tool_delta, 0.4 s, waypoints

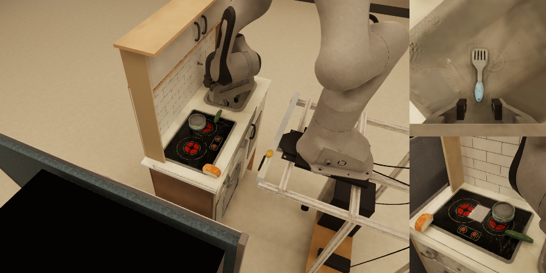R 110 758 920, 4 100 -9, 87 2 50, 36. Camera 825, 0 73 69, 100 0 0

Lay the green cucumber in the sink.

R470476453499507524499
